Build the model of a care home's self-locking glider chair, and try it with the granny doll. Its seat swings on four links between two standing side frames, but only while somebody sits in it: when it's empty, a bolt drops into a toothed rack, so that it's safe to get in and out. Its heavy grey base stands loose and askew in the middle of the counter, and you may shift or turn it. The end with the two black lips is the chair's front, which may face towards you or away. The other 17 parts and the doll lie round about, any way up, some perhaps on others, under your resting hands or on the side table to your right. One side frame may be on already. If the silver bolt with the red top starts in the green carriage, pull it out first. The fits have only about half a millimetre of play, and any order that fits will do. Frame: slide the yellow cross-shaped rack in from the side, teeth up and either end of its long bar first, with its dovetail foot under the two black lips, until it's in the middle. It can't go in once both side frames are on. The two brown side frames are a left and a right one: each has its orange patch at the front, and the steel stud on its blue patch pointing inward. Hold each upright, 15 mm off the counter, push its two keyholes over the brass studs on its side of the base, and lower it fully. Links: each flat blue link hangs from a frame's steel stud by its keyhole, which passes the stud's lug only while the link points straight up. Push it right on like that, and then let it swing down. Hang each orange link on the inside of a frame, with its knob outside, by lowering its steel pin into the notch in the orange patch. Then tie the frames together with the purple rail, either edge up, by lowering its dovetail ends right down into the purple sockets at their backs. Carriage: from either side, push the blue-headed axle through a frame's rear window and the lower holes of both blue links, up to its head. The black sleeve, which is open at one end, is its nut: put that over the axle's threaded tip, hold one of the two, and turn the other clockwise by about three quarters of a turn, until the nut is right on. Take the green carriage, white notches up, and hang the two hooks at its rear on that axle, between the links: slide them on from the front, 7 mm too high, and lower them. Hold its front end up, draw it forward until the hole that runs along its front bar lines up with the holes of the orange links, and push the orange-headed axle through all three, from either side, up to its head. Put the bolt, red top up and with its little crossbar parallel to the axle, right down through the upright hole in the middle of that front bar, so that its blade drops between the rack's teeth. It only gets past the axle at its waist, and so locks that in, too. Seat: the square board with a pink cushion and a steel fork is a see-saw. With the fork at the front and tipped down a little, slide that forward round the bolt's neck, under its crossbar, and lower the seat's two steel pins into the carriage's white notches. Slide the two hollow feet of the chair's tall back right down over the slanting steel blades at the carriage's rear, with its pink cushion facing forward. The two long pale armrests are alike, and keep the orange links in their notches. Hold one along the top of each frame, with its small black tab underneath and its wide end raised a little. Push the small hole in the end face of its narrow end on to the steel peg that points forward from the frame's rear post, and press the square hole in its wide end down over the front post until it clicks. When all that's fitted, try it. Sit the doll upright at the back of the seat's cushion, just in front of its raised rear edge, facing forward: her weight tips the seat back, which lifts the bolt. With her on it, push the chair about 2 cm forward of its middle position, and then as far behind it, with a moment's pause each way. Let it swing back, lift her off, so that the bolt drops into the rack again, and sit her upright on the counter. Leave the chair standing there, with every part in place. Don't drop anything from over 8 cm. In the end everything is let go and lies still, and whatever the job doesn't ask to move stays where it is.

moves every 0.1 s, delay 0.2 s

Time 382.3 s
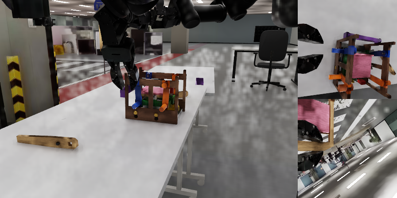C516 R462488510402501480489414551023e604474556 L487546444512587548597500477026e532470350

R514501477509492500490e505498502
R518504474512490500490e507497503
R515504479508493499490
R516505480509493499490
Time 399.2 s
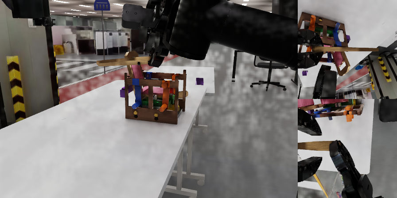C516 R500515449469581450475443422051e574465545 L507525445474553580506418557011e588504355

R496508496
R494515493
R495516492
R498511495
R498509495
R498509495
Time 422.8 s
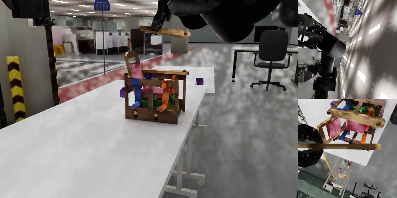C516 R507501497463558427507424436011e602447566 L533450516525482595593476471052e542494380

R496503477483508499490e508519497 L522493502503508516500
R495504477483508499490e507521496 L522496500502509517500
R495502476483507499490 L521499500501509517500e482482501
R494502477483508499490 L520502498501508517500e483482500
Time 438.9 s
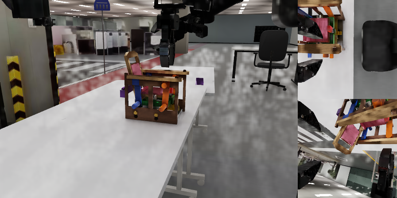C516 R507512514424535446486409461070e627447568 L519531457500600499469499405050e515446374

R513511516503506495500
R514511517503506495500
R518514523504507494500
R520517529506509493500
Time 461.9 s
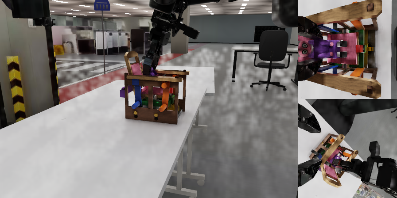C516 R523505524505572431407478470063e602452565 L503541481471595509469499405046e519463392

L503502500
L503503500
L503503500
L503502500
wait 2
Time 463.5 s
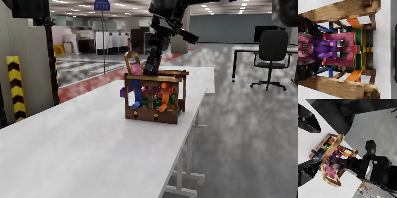C516 R523505524505572431407478470063e602452565 L503546482472596509469500405046e520465393

L499507500
L499506500
L499503499
L500502499
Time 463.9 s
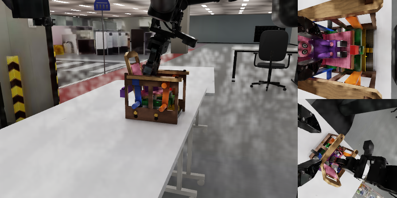C516 R523505524505572431407478470063e602452565 L503549482473596509469500405046e520466394

L501502498
L500500500
hold
hold
hold
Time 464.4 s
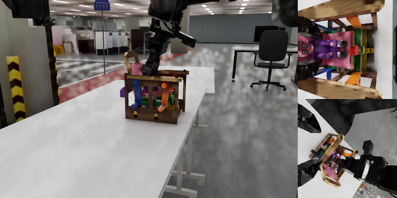C516 R523505524505572431407478470063e602452565 L502549483473596509469500405046e520466394

hold
L500500499500500500514
L500500499500500500511
L500500500500500500509
hold
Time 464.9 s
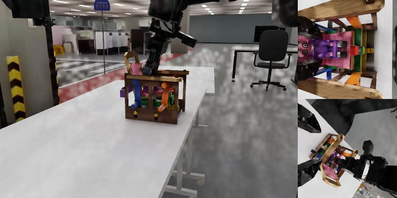C516 R523505524505572431407478470063e602452565 L502549483473596509469500405049e520465394

hold
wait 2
R498515499501503501500 L502492499
R495530498501506503500 L505483498
R499535497500506502500 L504480499
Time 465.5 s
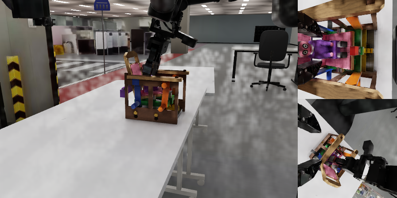C516 R522506524503572431407477472063e602453565 L503549482473596509469500405055e520465394

R499535497500506501500 L505474500
R497537498501507502500 L506469498501499500500
R498535498501506502500 L506468500
R499534497500506502500 L501475500502495496500
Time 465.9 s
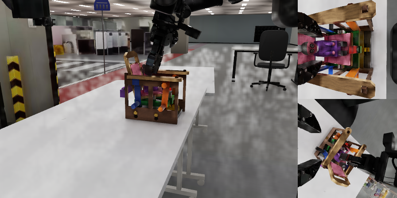C516 R519518523493573432406473481063e604455565 L506540481473596508469500405055e519463392

R497536497500507502500 L496479501503491493500
R499536496500506501500 L491481500502490494500
R498535496500506502500 L491483500502489493500
R497536497501506503500 L491483500503489493500
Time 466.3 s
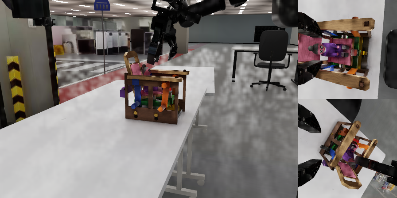C516 R517532523483572433406469491063e606459564 L507531481479597509477504403055e518461390

R499535497501505502500e503518493 L491485499502490494500
R499535496500506501500e502520492 L492486500502490493469
R495535496499508502500 L491485500503489492469e496489498
R496534497500507502500 L491485500502489493477e496487498
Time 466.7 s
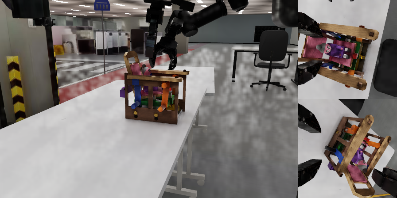C516 R515546522474572436407465498063e606465562 L504524481488599509492508401052e517459389

R500520498500503501500 L488483499502488493491
R502507499 L490482499503486490500
L488482500503485489500
L488484500503484489500
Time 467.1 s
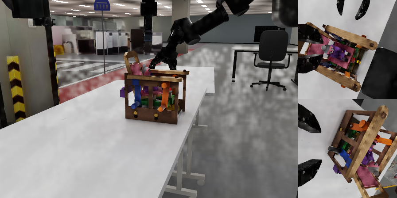C516 R513556521467571438408462505063e606470559 L502518481500599512510512401025e516456388

L489487500503484489500e498492497
L490488500503485489500e497491496
L486490498502485490500
L488492499503485490500
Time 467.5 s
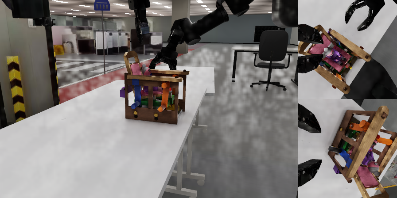C516 R513556521467571438408462505063e606470559 L499512481514598517533512406025e516455388

L489494499503484489500
L490496499503484488500
L489498499503485489500
L489499499503485489500e500499496
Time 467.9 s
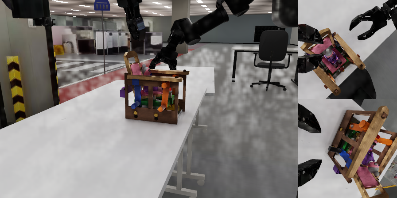C516 R513556521467571438408462505063e606470559 L495509481524594525554508416025e516454387

L489500499503484489500e500499496
L487500498503484490500
L489499499503485489500
L489500499503485488500
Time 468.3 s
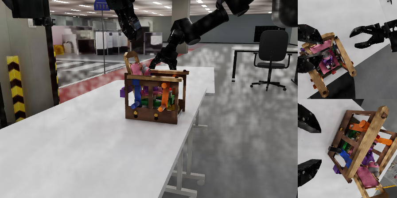C516 R513556521467571438408462505063e606470559 L491508481532588536572502431025e516455386

L489500500503485488500
L490500500503485489500
L490505500503485489500
L491509500503485489500
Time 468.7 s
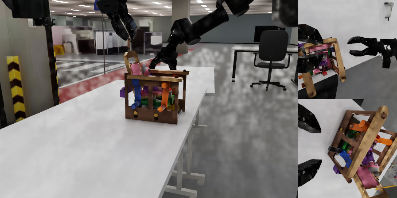C516 R514556521467571438408462505063e606470559 L487508481538580547585491448025e517458385

L494508499502491493500
L496506499501495496500
L496507500501495496500
L497508500501495496500
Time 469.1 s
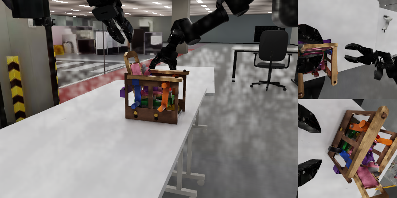C516 R514556521467571438408462505063e606470559 L484511480539573556590482461025e518461384

L498508500501495496500
L497507500501495496500
L497507500501496497500
L498506500501496497500
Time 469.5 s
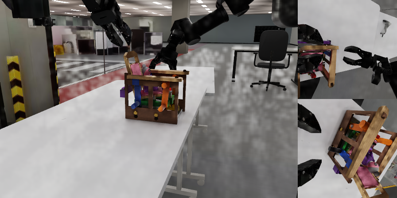C516 R514556521467571438408462505063e606470559 L483513480538571560592478467025e519463384

L499503500500498498500
hold
hold
hold
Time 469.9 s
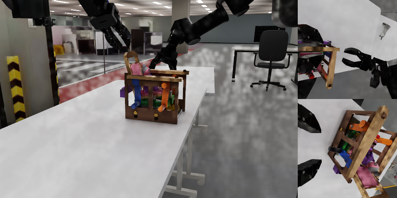C516 R514556521467571438408462505063e606470559 L482515480538569562592475471025e519464385

hold
L504508507
L508515514
L512520517
L512520516
L510512507
